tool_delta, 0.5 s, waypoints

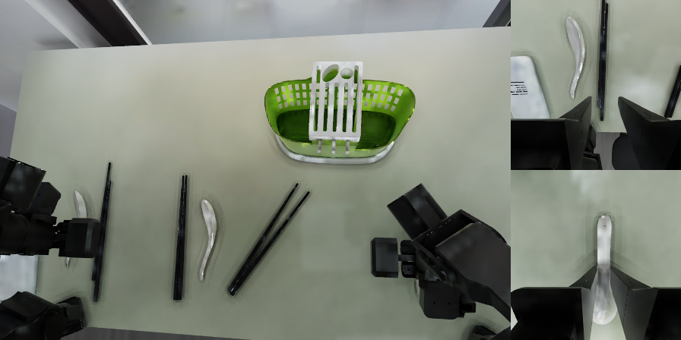R 170 756 8, 1 100 -1, -100 1 4, 11. L -447 669 41, 0 100 -1, 100 0 -3, 32. Camera 775, -16 96 23, 99 16 0

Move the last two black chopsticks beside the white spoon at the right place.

R500501502500500501524 L500500500500499500501
